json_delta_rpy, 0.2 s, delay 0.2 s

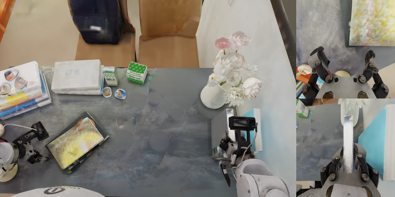R 295 -447 188, 71 -3 -70, -5 -100 0, 29. L 265 303 38, 26 -18 -95, -76 -65 -9, 113. Camera 161 -176 871, 37 2 -93, 1 -100 -2

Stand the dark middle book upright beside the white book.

{"right": {"position": {"x": 6.8, "y": -0.6, "z": 8.6}, "rotation": {"roll": -0.1, "pitch": -2.6, "yaw": -0.1}, "grip": 0.34}, "left": {"position": {"x": 11.7, "y": -13.1, "z": -0.3}, "rotation": {"roll": 0.1, "pitch": 0.1, "yaw": 0.1}}}
